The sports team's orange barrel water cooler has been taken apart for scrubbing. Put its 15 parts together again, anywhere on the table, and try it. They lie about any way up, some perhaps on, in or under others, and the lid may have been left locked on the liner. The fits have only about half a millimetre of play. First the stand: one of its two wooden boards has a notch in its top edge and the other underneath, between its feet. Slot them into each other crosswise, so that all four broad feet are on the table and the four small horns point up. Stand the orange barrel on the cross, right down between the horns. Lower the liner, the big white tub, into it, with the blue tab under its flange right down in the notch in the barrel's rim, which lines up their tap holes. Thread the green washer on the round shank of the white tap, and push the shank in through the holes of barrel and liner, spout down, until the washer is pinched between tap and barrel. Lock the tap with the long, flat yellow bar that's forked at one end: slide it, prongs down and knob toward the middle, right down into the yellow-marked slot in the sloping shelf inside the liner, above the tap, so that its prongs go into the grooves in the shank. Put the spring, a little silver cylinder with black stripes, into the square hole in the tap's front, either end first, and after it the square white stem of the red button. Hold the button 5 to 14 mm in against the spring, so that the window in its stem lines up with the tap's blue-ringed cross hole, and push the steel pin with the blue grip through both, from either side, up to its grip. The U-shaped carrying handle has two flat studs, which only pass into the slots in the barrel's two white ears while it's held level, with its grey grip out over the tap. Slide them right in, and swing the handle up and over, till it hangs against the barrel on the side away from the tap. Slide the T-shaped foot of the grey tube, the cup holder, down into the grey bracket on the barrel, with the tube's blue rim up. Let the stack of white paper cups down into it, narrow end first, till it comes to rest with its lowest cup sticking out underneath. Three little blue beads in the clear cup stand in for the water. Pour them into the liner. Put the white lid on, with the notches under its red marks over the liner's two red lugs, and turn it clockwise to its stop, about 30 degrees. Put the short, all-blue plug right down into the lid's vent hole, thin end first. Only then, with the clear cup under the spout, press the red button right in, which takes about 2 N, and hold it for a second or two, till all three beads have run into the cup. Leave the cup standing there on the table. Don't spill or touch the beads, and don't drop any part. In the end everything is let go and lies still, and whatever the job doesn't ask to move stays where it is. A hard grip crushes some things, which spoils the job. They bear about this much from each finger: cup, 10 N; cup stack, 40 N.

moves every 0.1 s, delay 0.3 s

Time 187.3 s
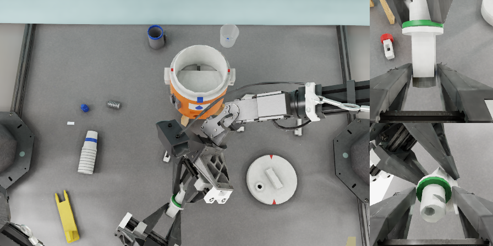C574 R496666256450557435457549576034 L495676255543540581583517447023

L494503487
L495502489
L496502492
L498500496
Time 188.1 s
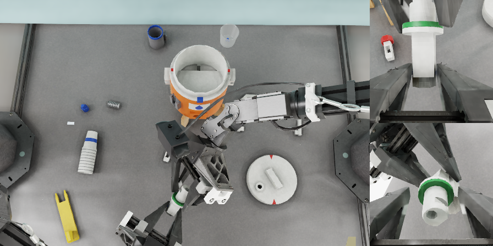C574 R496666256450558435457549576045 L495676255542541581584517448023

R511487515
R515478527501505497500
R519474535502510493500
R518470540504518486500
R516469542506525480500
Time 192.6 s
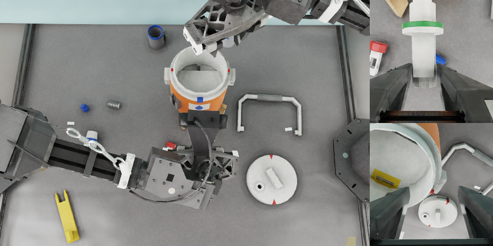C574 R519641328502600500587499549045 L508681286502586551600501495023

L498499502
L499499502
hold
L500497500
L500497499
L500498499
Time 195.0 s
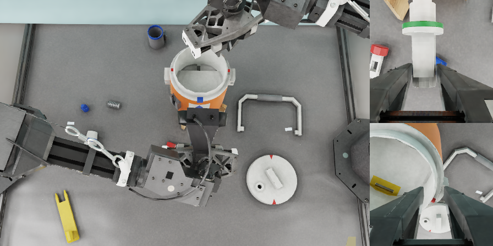C574 R518646328501600500587499549018 L508681288502586551600501495023

R504509499 L500499509
R504508499 L499500509
R503508499 L499500509
R504510500 L500500509
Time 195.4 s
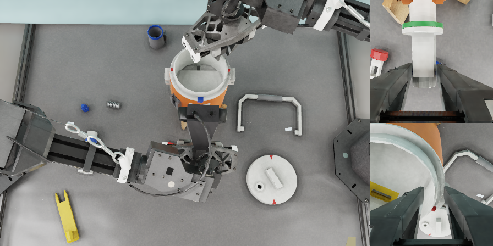C574 R518649328501600500587499549018 L508681289502586551600501495023

R503507499 L500499508
R503504499 L500499506
R503503499 L499500504
R503503499 L499500504
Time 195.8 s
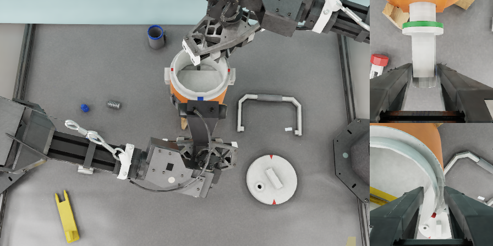C574 R518651328501600500587499549018 L508681291502586551600501495023

R504502499 L499500504
R504503499 L499499503
R503502499 L499499503
L499500503
L500499502
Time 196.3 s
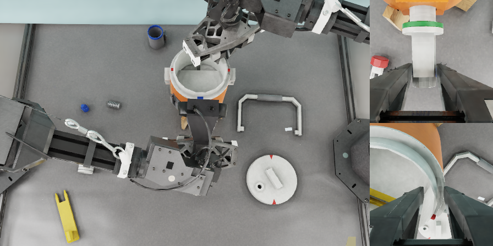C574 R519652328502600500587498549018 L508681292501586551600501495023

R500498500
R500498501
hold
hold
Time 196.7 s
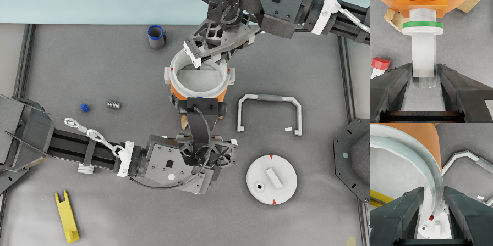C574 R519653328502600500587498549018 L508681292501586551600501495023

hold
hold
R500500500500500500482
R500499500501500501482
R500500500500500501495
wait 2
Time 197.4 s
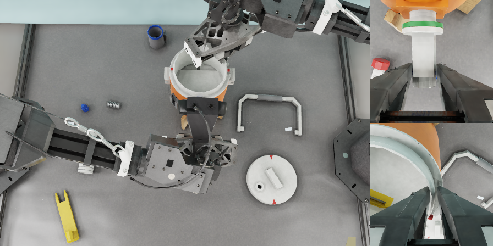C574 R519652328502600500587499549003 L508681293501586551600501495023

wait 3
L500500502499501500490
R500501499 L500499505498501500490
L500500506
R499501498 L499500508498500500490
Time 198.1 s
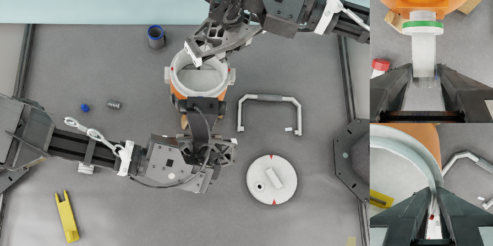C574 R519652328501600500587499549003 L508681293501586551600502495023

R499502497 L499501507
R500501498 L499502505
R499501498 L499501504
R499501498 L498501503
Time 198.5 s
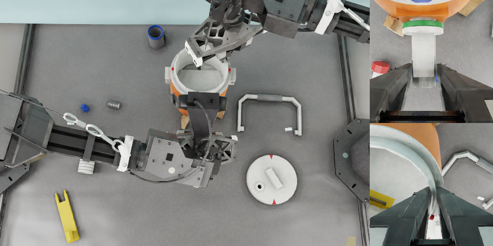C574 R519652328501600500587499549003 L508681294502587549600501494023

L498501503
R499501498 L498502503
L499501502
R499501498 L499501502
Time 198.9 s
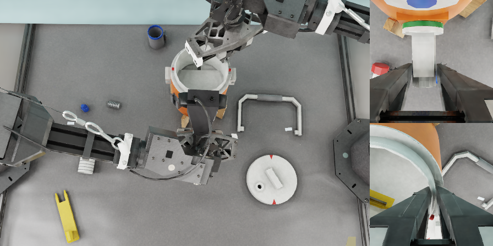C574 R519652328501600500587499549003 L508680295502588548600501494023

R499501498 L499502502
L499502502
R499501498 L499501502
L500500502
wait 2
R499501498 L500501502
hold
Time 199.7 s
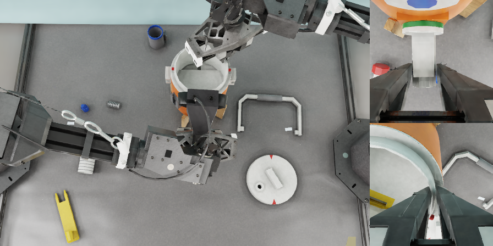C574 R519652328501600501588499548003 L508681295502588548600501494023

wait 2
R499501499
hold
R499501499500500500514 L500501501500499500522
R499501499500499499512 L500501501500499500522
R500501500500500499508 L501500500500499499517
R502500505 L501502492
R502500506 L501501488
R502500505 L501501489
R501500505 L500501493
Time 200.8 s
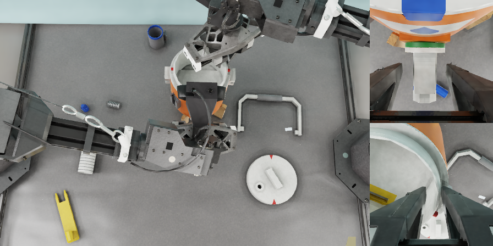C574 R519653326502600500586498550013 L508680298501587549600501496043

R501500504 L500501497
R501500504
R501500504
hold
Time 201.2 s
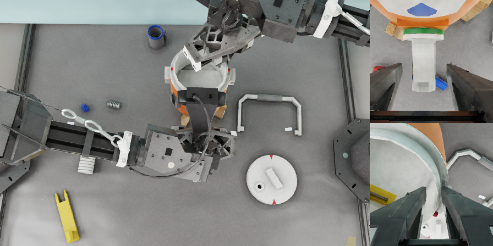C574 R519653326502600500587498550013 L508680296502587549600501495043

hold
hold
hold
R500490500 L500490495500500500513
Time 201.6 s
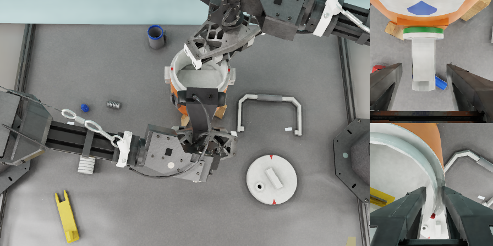C574 R519653327502600500587498549013 L508681296502587549600501495043

R500479499 L499480489500500500513
R500471498 L491475481498499499507
R499468497 L482473474496498498500
R499477497 L466484472493496498500
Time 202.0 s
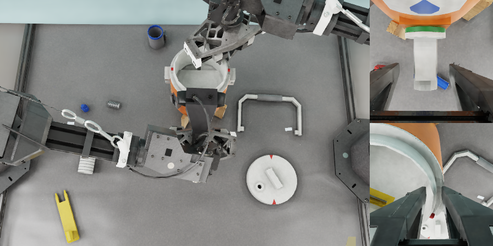C574 R519650328503600500587498548013 L507680295500587549600502496054

R499488497 L452498473491494498500
R499496496 L445506473490493498500
R498497496 L444508473490492498500
R499497496 L444510472490492499500
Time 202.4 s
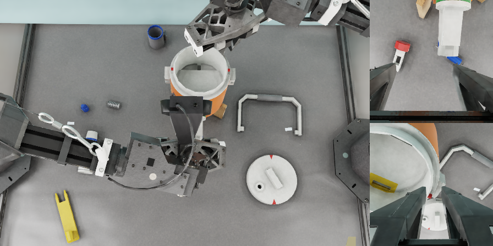C574 R519643328502600500588498548013 L496675285499591542600500501055

R499497496 L444511472489493499500
R498498496 L443512473489493499500
R499497496 L443512473489493499500
R499498497 L443514472489493500500
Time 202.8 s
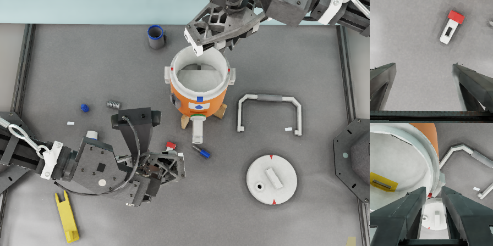C574 R519643328503600500588498548013 L474678274498596529599498512055

R500499498 L442514473489493500500
R500498499 L443515473490492500500
L442515472490492500500
L444515473490493501500
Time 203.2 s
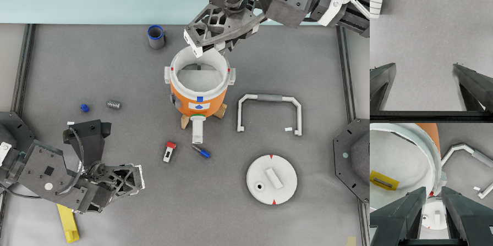C574 R519643327503600500587498549013 L456681266498599517598498521055

L446515475490494501500
L460519482493495501500
L472523488496497502500
L485518495499498502500
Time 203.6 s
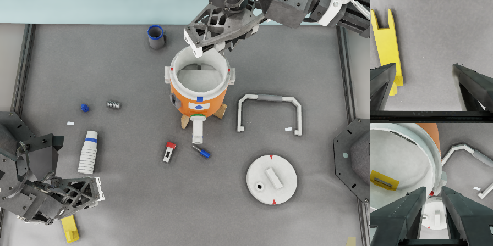C574 R519643327503600500587498549013 L437684257499600504595499530055

L492511499
L496507500
L497506501501499503500
L497506500
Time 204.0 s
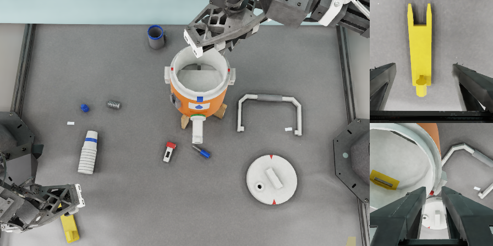C574 R519642327502600501587498549013 L430689253500600499595500532055

L497506501
L498505501
L499503501
L499502501
hold
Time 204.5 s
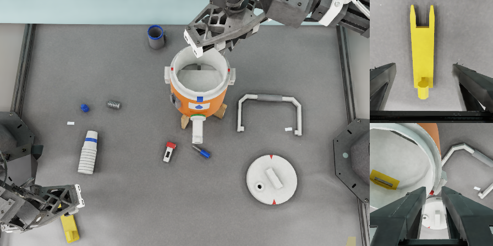C574 R519642327502600501587498549013 L430690253499600500594501533055

hold
hold
hold
L500512500500500500491
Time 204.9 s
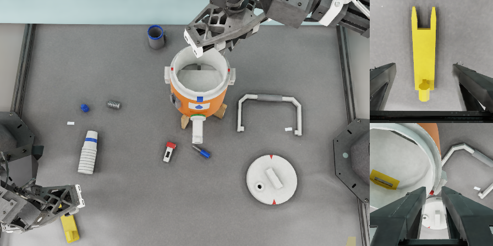C574 R519642327502600501587498549013 L430690253498600500594502533055

L499524499501500500491
L500527500501500499494
L500525500
L499518499
L499512499
L498506500
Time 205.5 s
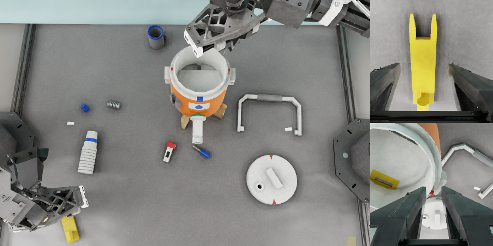C574 R519642327502600501587498549014 L430698254498600501594501534046

L499502499
hold
hold
hold
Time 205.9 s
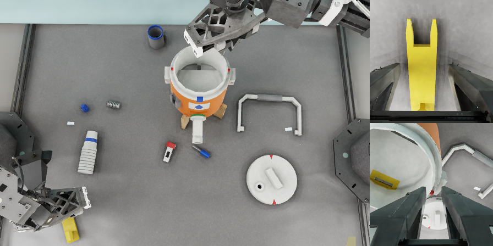C574 R519642327502600501587498549014 L430701253499600501594501534046

hold
hold
hold
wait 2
L500500500500500500460
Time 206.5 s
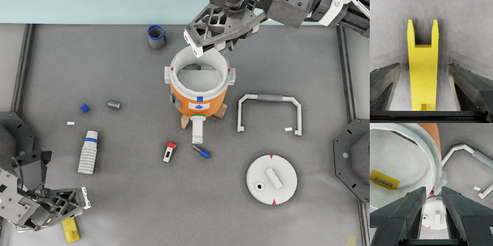C574 R519642327502600501587498549014 L430701253499600501594501533046

L501500500500501500460
L500500500500500500468
L500500500500500500475
L500500500500500500475
L500500500500500500475
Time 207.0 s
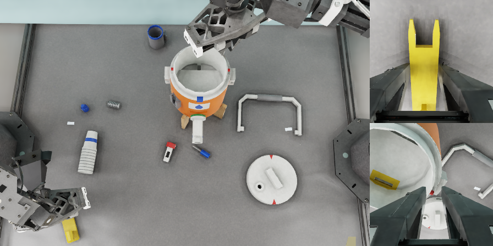C574 R519642327502600501587498549014 L430701253499600501594501533027

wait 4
R491498485498500504527 L504486501496499500490
R482496471495500509527 L509472502492498500490
R472494454493501513514 L524464507480493499490
R467493446492501515500 L539461509469488497490
R464493442491501516500 L548460512462483497490
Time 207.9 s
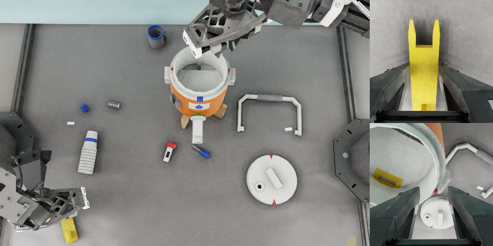C574 R515641321495600497588505548039 L430697254497600495594505532027

R464493442490501517500 L551458512459482496490
R465492443490501517500 L552456511459482496490
R465492443490502517500 L553456511459483497490
R466492445491502516500 L553455513459483497490
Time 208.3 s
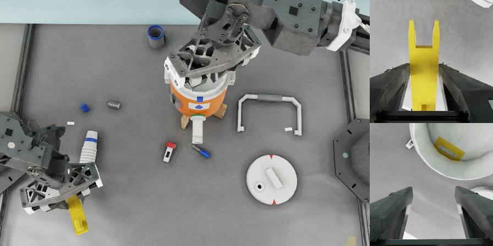C574 R504639304478597488585525546040 L442686258501591459590517540027

R467493446491501515500 L552455514459484496490
R472500459493501512500 L550457515461485496490
R476508471495501508500 L547458515463486496490
R485511487497501504500 L540463514469489496490
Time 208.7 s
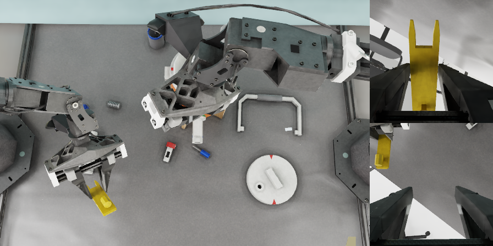C574 R492636284459589479579546541040 L458673262513561422582537543027

R491512496 L535468513474490496490
R496509501 L522478509485494496490
R497509502 L513486506493496497490
R498509501 L507491504498498497490
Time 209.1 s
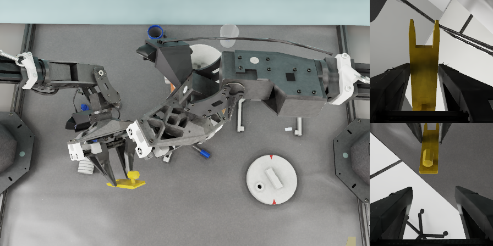C574 R487635276452584475575554538040 L471662266526528407577552537027

R497509502 L506492504499498497490
R498506502 L505493504499499497490
R499505501 L505492504499499497490
R499502502 L503495503
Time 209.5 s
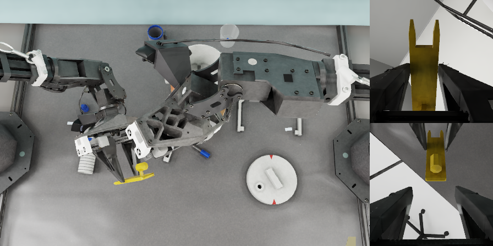C574 R486637276452584475575554538040 L473661267528522407577554536027

L502497502
L501497501
L501498501
hold
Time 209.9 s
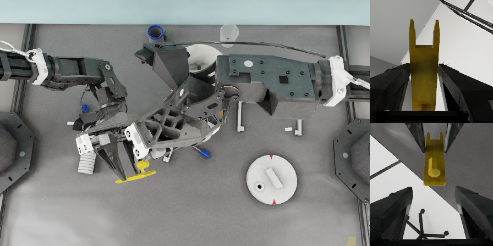C574 R486638276453585475576553538040 L474660267529521407577553536027

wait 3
R495510498500501499493
R488519494500502498493
R487523492500501498495
R488520490
R491511491
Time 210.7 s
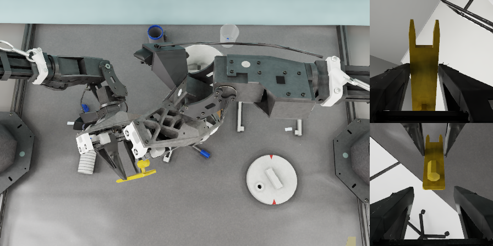C574 R484641276454585475577552536034 L475659268529521407577552536027

R493507493
R496502494
R498499495
R499497495
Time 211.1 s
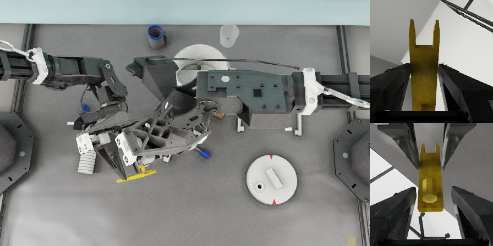C574 R481647275455586476578551536033 L475659268529521407577552536027

R499497495
R499497495
R499497495
R499497496
R499497498
R499498500
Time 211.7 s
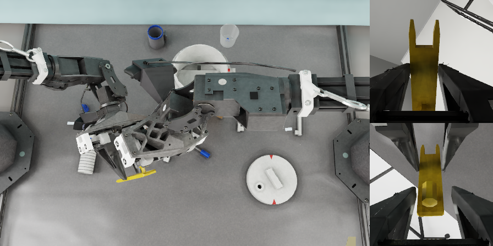C574 R481648274455586476578551536033 L475659268529521407577552536027

hold
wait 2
R500499500500500501468
R500499500500500501468
R500499500500500500482
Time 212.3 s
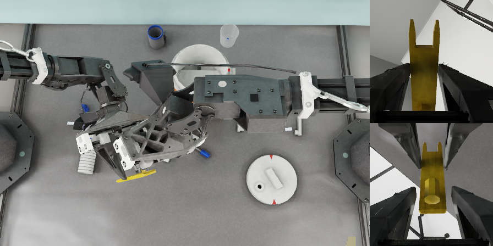C574 R481647273455586475577552537033 L475659268529521407577552536027

R501499500500500500488
R501500500500500500488
R501500500500500500488
R501499501
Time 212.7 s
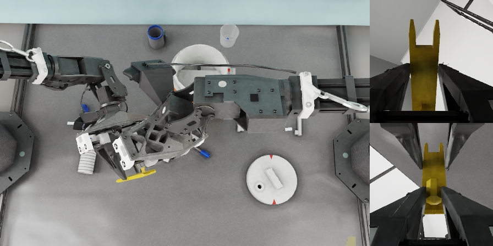C574 R480647273454585476577552537013 L475659268529521407577552536027

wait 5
L500501499500500500514
L500500499500500500508
L500500499500500500505
hold
hold
hold
hold
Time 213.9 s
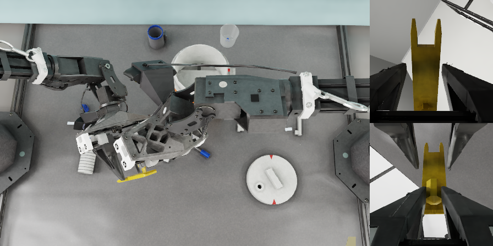C574 R481647273454585475577552537013 L475659268529521407578552536034

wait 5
L496498510
L493496519
L491494527
L491494530
R504483500499503497490 L494496519
R509467499499505493490 L497498509
R517450509498506491490 L498499502
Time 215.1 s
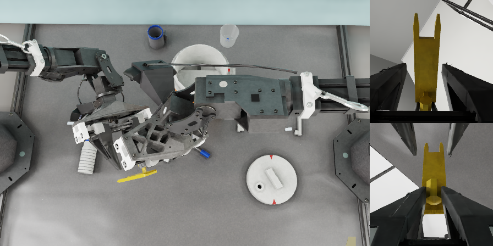C574 R481647273455586475578551536013 L472657276530521407577552536034

R524442517498506490490
R529445531498507490490
R531452541498508490490
R533460548498508490490
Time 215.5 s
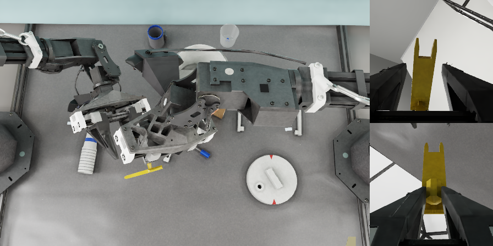C574 R487634275463590476584543531013 L471657277530521407577552536034

R534465550498508490490
R534471552498508490490
R534477553498508489490
R532490555497509487490
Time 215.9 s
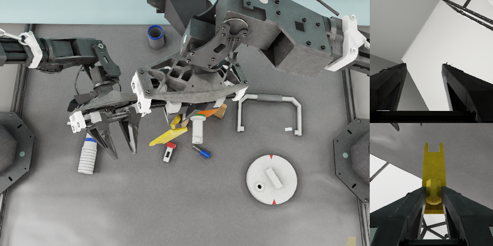C574 R498620291472593477592533523013 L471657277529521407577552536034

R529501557497509485490
R518518546497509484490
R509530534496509485490
R498535514497507488490
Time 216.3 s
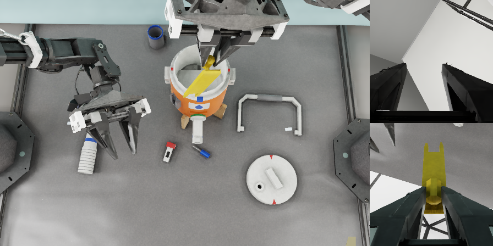C574 R512613313484596477598518510013 L471657277529521407578552536034

R493535504497506490490
R489534495498504491490
R487535491498503492490
R486533486498502493490
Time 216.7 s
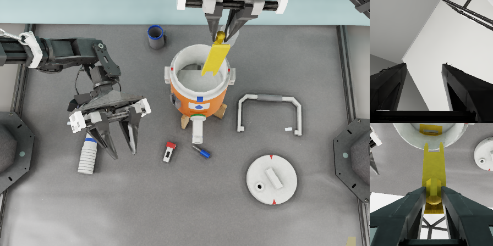C574 R513621319493597476600508501013 L471657277529521407578552536034

R486532486498502493490
R490524490498502494490
R495517494499501496490
R498511497499501497490
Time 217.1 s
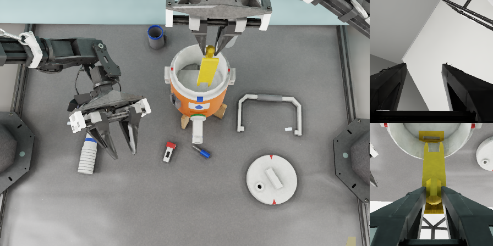C574 R510628317497597475600503499013 L471657277529521407578552536034

R498509497499501497490
R498507497499500497490
R498507497499500497490
R498505497
